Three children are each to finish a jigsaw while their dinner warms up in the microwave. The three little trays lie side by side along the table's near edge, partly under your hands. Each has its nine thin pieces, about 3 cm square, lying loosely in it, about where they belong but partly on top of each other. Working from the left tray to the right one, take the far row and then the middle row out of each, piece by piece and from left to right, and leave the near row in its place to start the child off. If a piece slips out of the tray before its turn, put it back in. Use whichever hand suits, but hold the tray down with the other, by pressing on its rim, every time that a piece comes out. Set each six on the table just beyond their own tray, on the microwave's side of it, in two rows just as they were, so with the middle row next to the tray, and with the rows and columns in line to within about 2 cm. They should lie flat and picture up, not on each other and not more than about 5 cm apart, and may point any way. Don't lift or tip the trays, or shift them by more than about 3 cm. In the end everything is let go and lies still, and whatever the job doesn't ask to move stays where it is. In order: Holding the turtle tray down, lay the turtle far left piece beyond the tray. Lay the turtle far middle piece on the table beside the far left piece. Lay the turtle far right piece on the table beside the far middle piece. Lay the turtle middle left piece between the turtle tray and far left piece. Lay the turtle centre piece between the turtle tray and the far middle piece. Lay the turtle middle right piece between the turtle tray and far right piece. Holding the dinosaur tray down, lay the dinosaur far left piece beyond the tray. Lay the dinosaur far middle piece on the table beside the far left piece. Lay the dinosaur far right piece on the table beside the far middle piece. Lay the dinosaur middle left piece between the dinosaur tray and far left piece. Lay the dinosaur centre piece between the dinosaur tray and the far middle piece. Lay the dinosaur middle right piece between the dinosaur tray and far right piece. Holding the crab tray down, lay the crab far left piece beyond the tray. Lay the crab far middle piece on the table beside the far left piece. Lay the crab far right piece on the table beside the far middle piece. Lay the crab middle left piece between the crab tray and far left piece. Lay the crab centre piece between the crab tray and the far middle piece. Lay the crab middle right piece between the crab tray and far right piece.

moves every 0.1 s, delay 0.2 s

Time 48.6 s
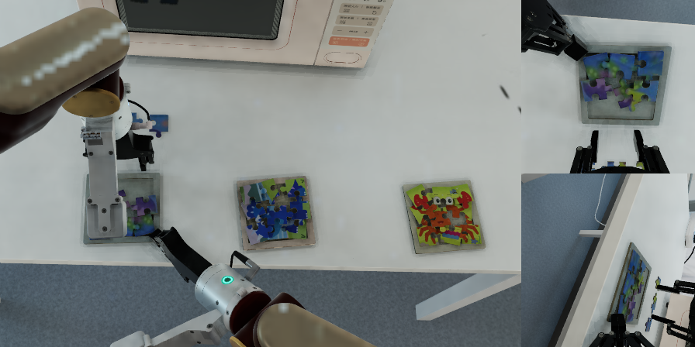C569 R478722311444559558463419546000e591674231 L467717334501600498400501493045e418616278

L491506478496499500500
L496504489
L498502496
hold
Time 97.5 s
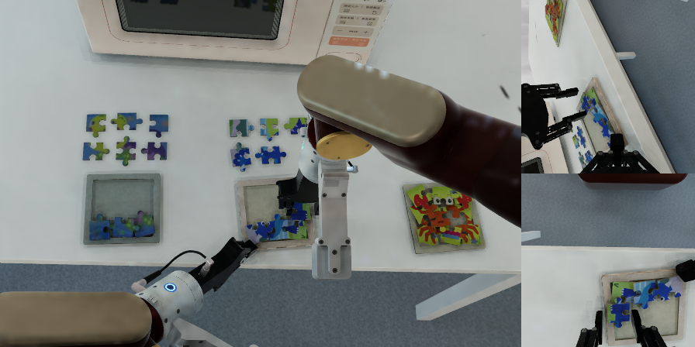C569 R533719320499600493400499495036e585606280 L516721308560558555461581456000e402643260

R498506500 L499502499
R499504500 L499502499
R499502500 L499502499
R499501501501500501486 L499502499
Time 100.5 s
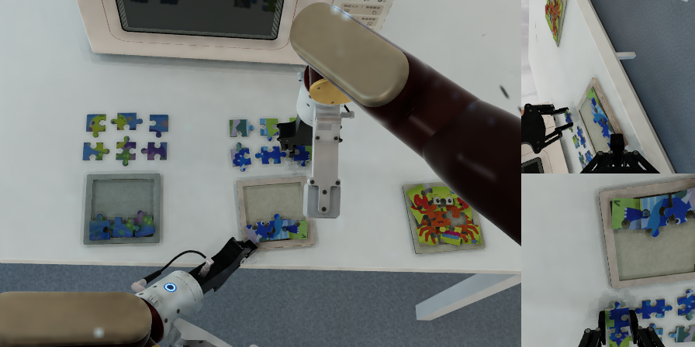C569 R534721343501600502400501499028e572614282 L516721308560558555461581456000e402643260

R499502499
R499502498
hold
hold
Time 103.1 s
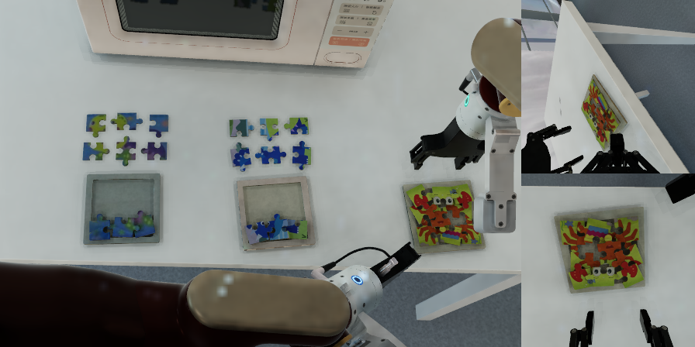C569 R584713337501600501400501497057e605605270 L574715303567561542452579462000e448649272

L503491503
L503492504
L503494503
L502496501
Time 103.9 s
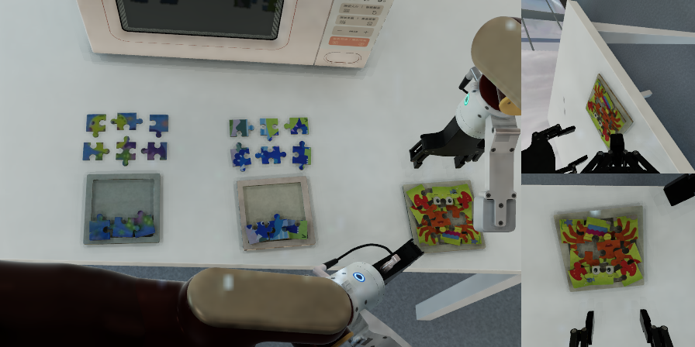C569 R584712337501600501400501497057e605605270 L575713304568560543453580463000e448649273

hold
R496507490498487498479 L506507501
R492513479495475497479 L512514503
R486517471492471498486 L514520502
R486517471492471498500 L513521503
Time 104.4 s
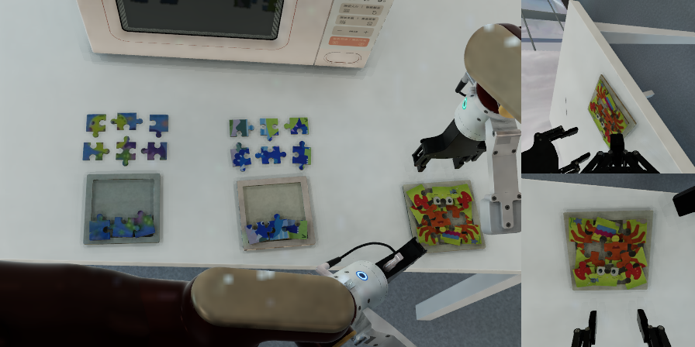C569 R584714335503600500401503484045e604605270 L577713305568559543454581463000e450650272

R490511482495484499500e489493506 L507517501
R495505492498496500500e490490505 L501514500e502512491
R503499501 L498511499e499512492
L498510498
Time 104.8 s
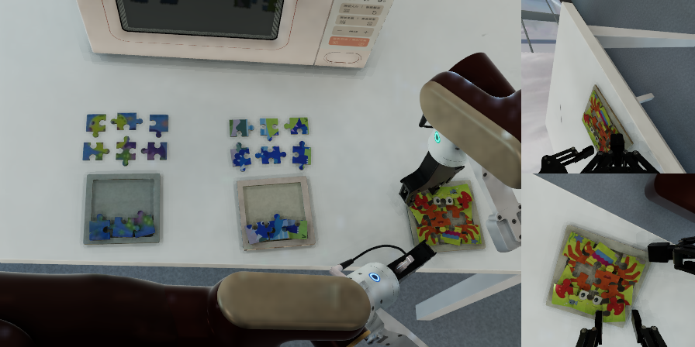C569 R579719327506600493411502455037e602606272 L581719306568559543453581464000e455652270

L498507500
L498505500
L499503499
L499503499
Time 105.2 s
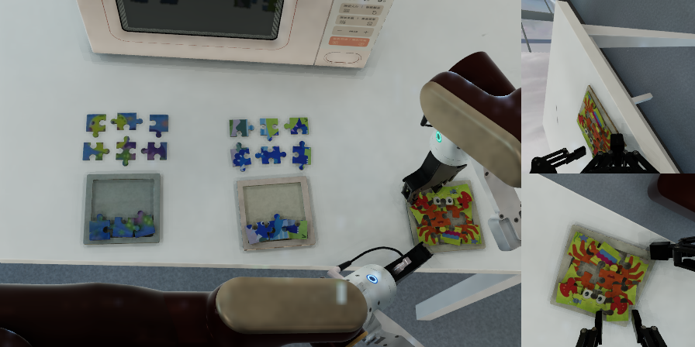C569 R580719327506600493411503454037e601604272 L581722306568559543453581463000e455655268

L499503499
L499503499
L499502499
L499502500
L499502500
L499502500
L499502500
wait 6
R500503500 L499503499
R500507500 L499504499
R501509499 L498504499
R502508499 L498504499
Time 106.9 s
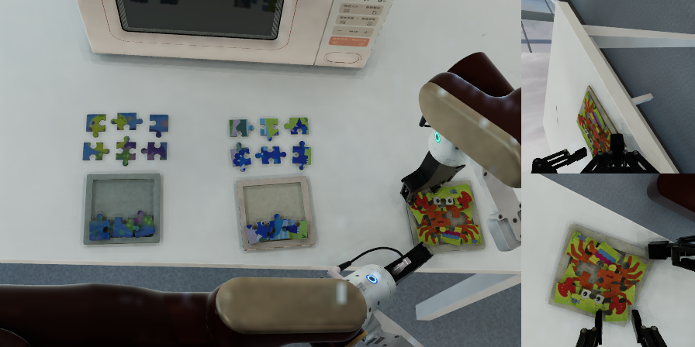C569 R579719327506600493411502454037e601604272 L581722306569559543454581463000e455655268

R502505500 L498504499
R502502501 L498504499e498506495
R502502500500501499486 L498504499e498507495
R502502500500501499486 L498504499
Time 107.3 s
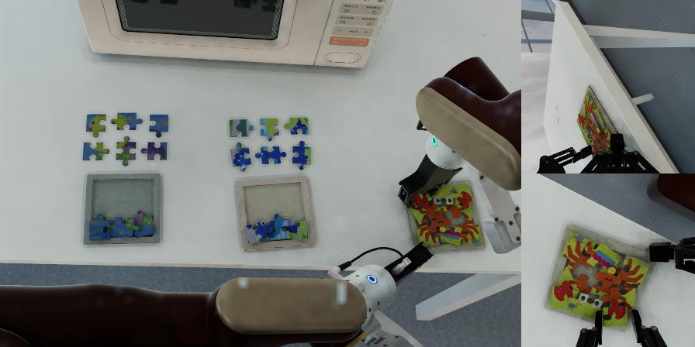C569 R579721327506600493411502454036e600606273 L581722306569558543454581464000e455656267

R501501499500500499491 L498504499
L498504499
R501497499 L497504499
R501494499 L497504499
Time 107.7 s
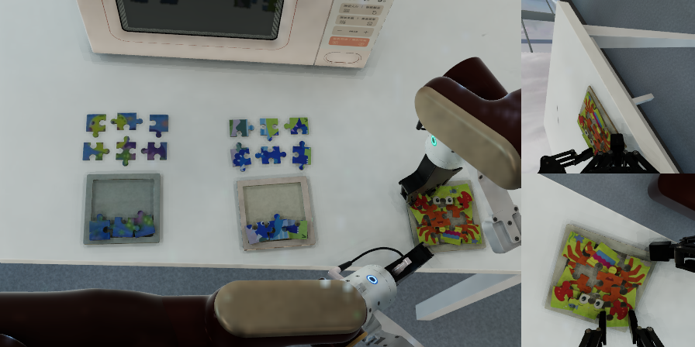C569 R579722327507600493411503455027e600606273 L582722306569558543454581464000e455657266

R499486505502505501506 L498504499
R498481510504510502500 L498504499
R499486508503506501500 L497504499e497505496
R500494504e498494500 L497504499e497505496
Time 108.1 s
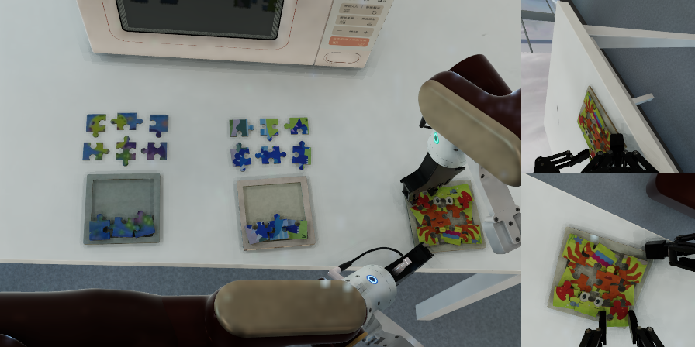C569 R579719327506600494409503459027e601605272 L582722306569558543454581464000e455657266

R499498501 L497504499
R499498501 L497504499
L497504499
L497504499
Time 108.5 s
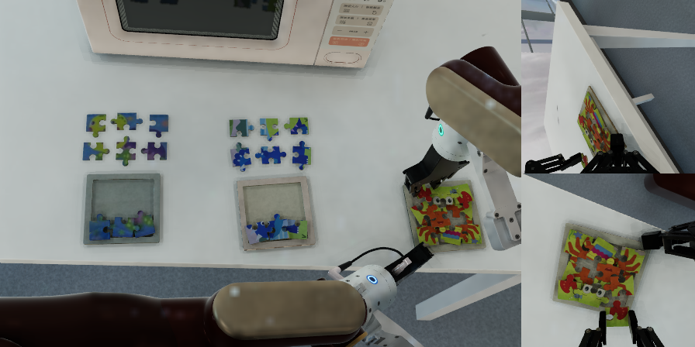C569 R579716329505600495408503462027e602603272 L582722306569558543454581464000e455658266

L497504499
L497504499
L497504499
L497504499
L497504499
L497504499
L497504499
R498501513502506501500 L498503499
R495501525504512502500 L499502499
R493504543506515502500 L499503499
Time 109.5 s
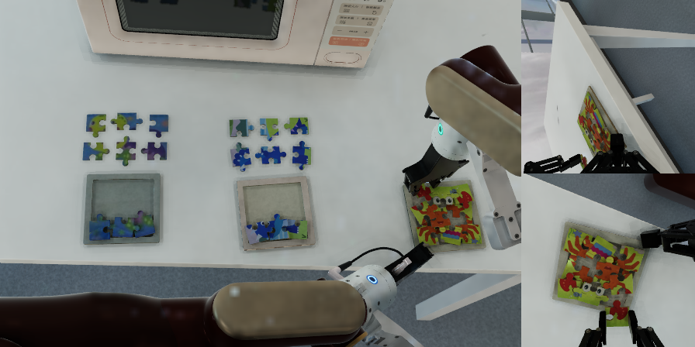C569 R579716330505600496407503464027e601603272 L582722306569558543454581464000e455658266

R490507553506517502500 L499503499
R492511546506516502500 L499502499
R495515535505514501500 L499503499
R500514517502508500500 L499503499
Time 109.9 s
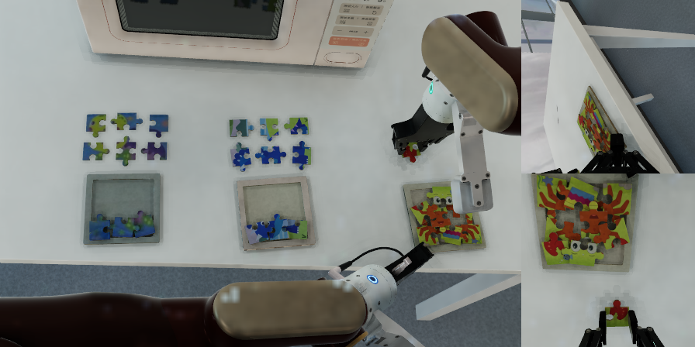C569 R575717347501600504401502485027e592609277 L582722306569558543454581463000e455658265

R500512504 L498503499e498505496
R501507499500501500514 L499502500e498505496
R501504499500501500509 L499501500
R500501499499500500505
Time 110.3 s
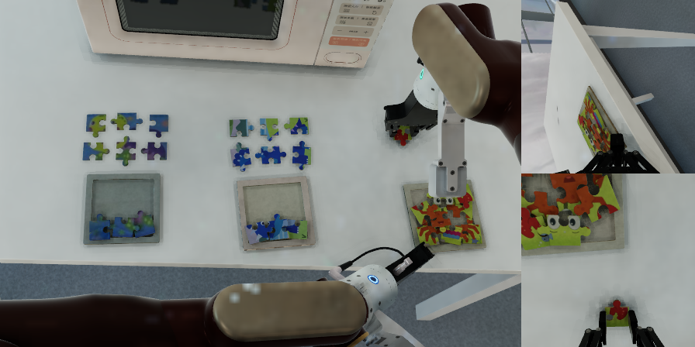C569 R575722354502600507400502494029e585616280 L582722306569559543454581464000e455659265

hold
hold
R502502499
R502501499
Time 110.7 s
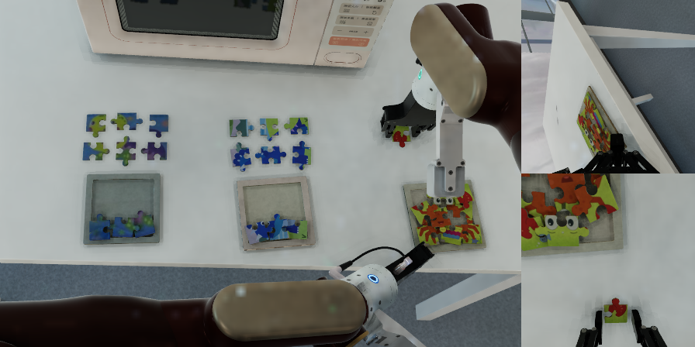C569 R574722354502600506400502495036e584616280 L582722306569559543454581463000e455659265

hold
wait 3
R500495500
R500489500
R502487497501514502500
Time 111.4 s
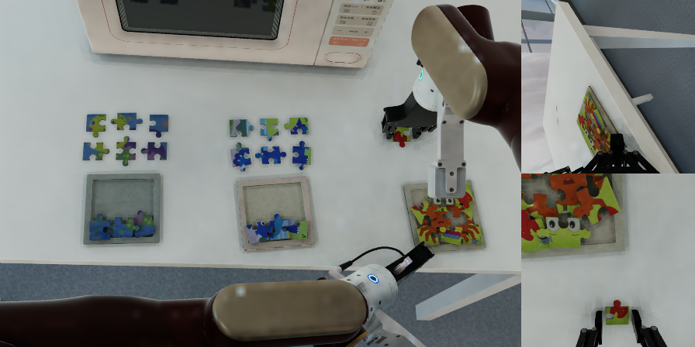C569 R575722353502600506400502495036e585616279 L582722306569559543454581463000e455659265

R504488493502529504500
R512492484502539505500
R515494478502545505500
R518495472502549506500
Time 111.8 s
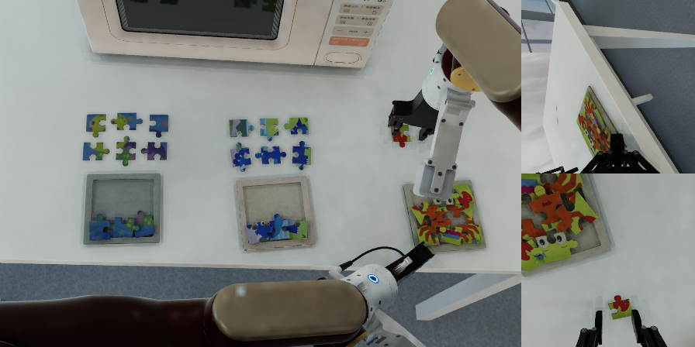C569 R576718352500600508403498525036e593613276 L582722306569559543454581463000e455659265

R516495470502551507500
R516497470502550506505
R514497473502548506505e534508471 Le498506495
R509500479501540506496e524512477 Le498506495
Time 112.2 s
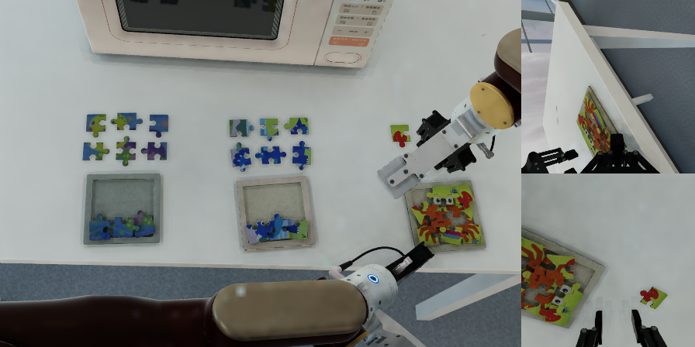C569 R584717342501599513448489584037e611609265 L582722306569559543454581463000e455659265

R504504484501534506500
R500503492501518503500
R498501496500503501500
R497500499
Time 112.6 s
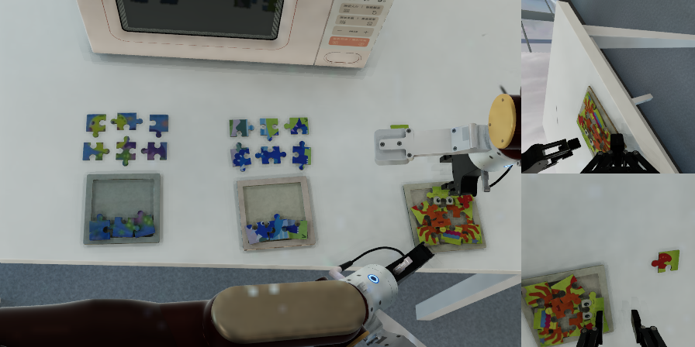C569 R588717335502599515501485599035e619612257 L582722306568559543454581463000e455660264

R498500500
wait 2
R499504500
R499509500
R500509499
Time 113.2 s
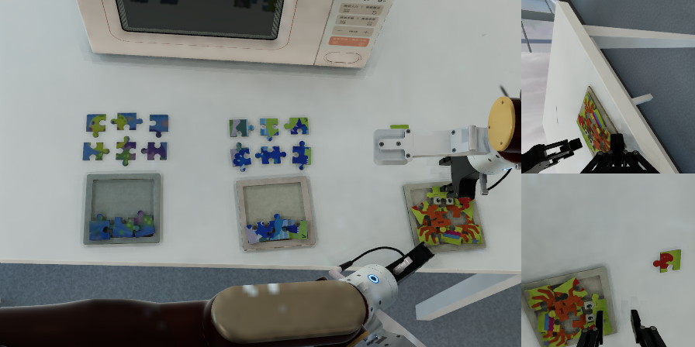C569 R588717335501599515502485599034e620613256 L582722306568559543454581463000e455660264

R500507499
R501504500
R501502501
R503502501
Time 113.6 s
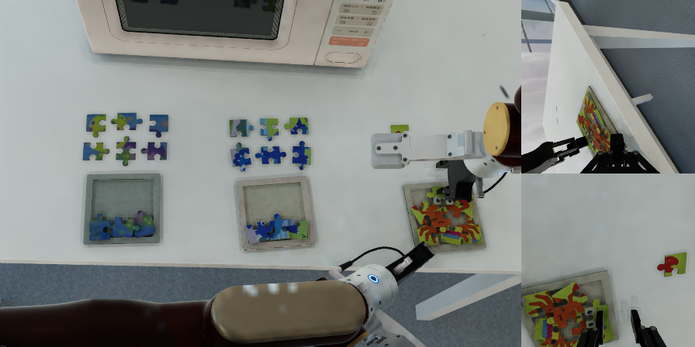C569 R588720335501599515502485599034e619614257 L582722306568559543454581463000e455660264

R505502502
R505500503
R506500502
R503500500
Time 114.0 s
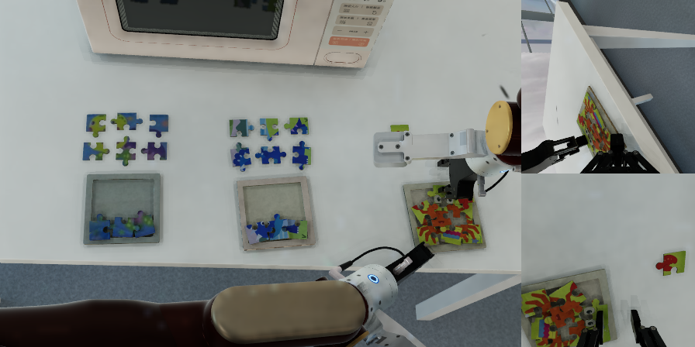C569 R589720336501599516502484599034e619614257 L582722306568559543454581463000e455660263

R502500500 Le499505495
R502496500 Le499505495
R502492500
R501494494495501496500
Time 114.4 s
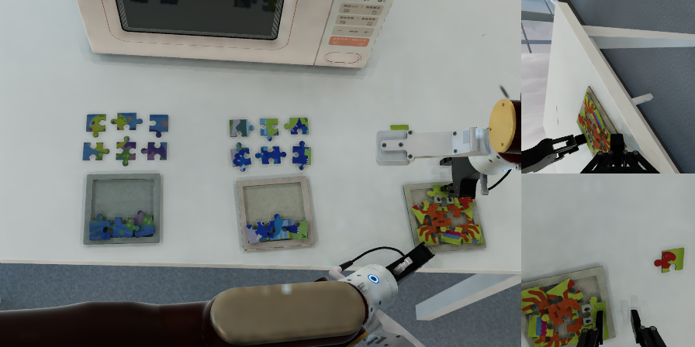C569 R589720336501599515502485599034e619614257 L582722306568559543454581463000e455661263

R499498487490501493500
R497499487489500493500
R499499487490500493500
R501499494494500495500
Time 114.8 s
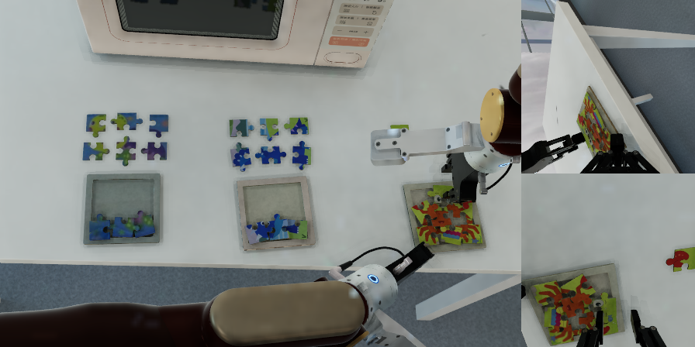C569 R589719332507600505502495600034e616613260 L582722306568559543454581463000e455661263

hold
R502499501
hold
hold
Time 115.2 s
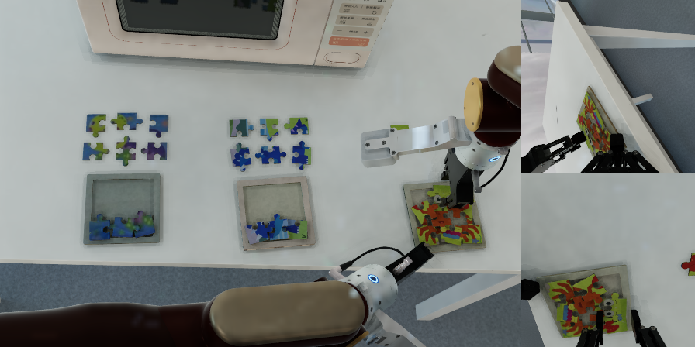C569 R589719329512599498502502600034e613612264 L582722306568559543454581463000e455661263

R499502499499500506500 L499502500
R497504498497501513500 L499502500
R502506499498502509500 L499502500
R503506500 L499502500
R499506499 L499502500
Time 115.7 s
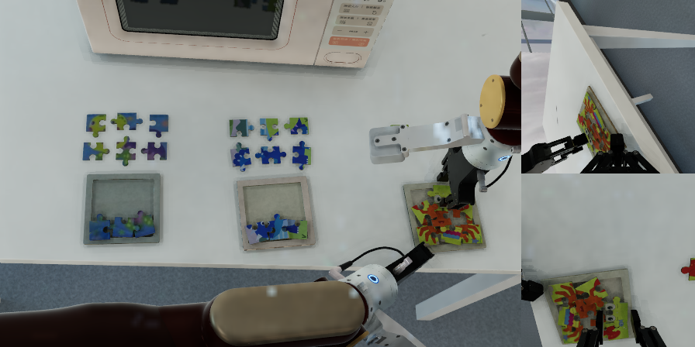C569 R588720329501600496502504600034e614613262 L582722306568559543454581463000e455661263

R499506500 L499502500
R499505500 L499502500
R499503500e496496504 L499502500
R499502500e496495504 L499502500
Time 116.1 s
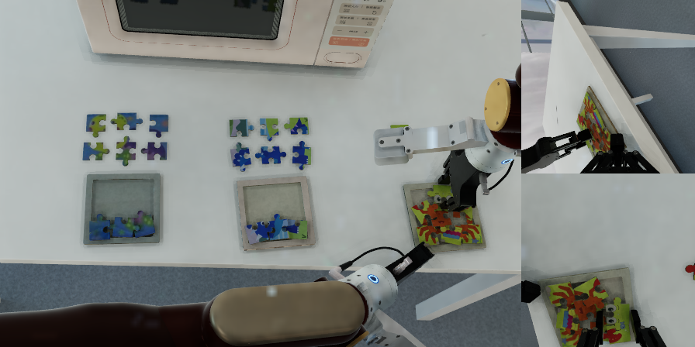C569 R589722329501600496502504600034e614614262 L582722306568559543454581463000e455661263

R500502499 L498502500
R500502499499500499488 L499502500
R500503499499500500488 L499502500
R500502498499500500493 L499502500
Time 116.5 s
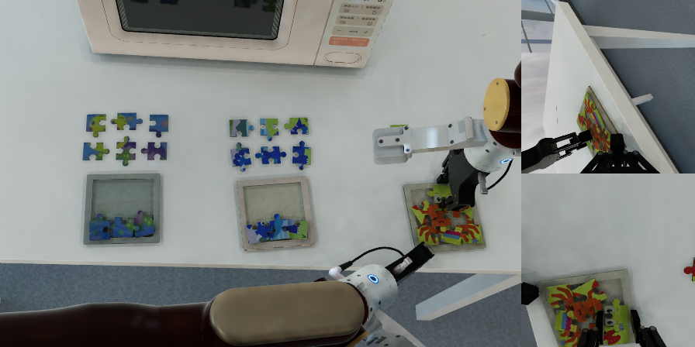C569 R588722329500600496502504600032e613613263 L582722306569559543454581463000e455661263

L499502500
R500498498500500500495 L499502500e499505495
R500494499500500500495 L499502500e499506495
R500487504501499500506
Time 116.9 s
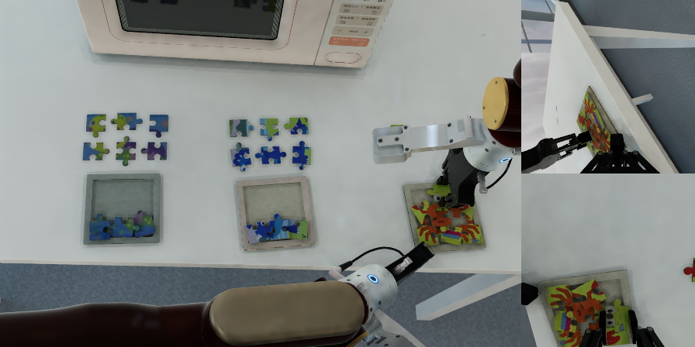C569 R588722329500600496502504600027e613613263 L582722306569559543454581463000e455662262

R499480510503498500500 L499501500
R499485509503499500500
R499493505
R499497502
